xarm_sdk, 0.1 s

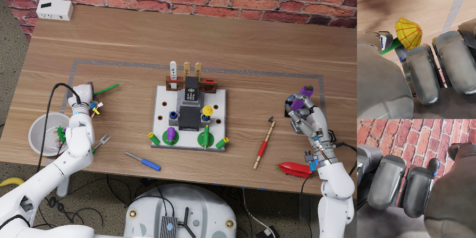R 505 -296 318, 37 90 24, -90 28 34, 21, tips -23 -148 238, -20 -175 237, -2 -142 143, 18 -144 136, 36 -150 126. L 598 376 53, 30 3 -95, 77 58 26, 7, tips -40 155 226, -40 168 226, -14 143 136, 7 145 130, 26 151 122. Camera -9 -10 1352, 38 4 -92, 10 -100 0
right.set_servo_cartesian([505.3, -296.5, 317.9, 54.6, 65.6, 124.6])
right.set_gripper_position(184)
right.move_thumb(-22.8, -148.3, 237.6)
right.move_index(-19.6, -174.5, 237.3)
right.move_middle(-2.1, -142.3, 142.7)
right.move_ring(17.9, -144.3, 136.4)
right.move_little(35.9, -150.5, 125.5)
left.set_servo_cartesian([598.0, 376.2, 52.6, 164.7, 8.7, 124.9])
left.set_gripper_position(60)
left.move_thumb(-39.6, 155.0, 226.1)
left.move_index(-40.5, 168.4, 226.4)
left.move_middle(-13.5, 143.0, 135.7)
left.move_ring(6.9, 145.1, 130.5)
left.move_little(25.6, 151.5, 121.6)

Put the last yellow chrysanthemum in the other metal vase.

right.set_servo_cartesian([505.3, -296.5, 318.0, 54.4, 65.6, 124.4])
right.set_gripper_position(203)
right.move_thumb(-22.6, -148.9, 237.3)
right.move_index(-19.4, -173.8, 237.0)
right.move_middle(-2.1, -142.2, 142.8)
right.move_ring(17.8, -144.4, 136.3)
left.set_servo_cartesian([595.7, 365.2, 74.0, 158.7, 8.8, 118.0])
left.set_gripper_position(0)
left.move_thumb(-39.6, 155.0, 226.2)
left.move_middle(-13.6, 143.0, 135.7)
left.move_little(25.6, 151.6, 121.5)
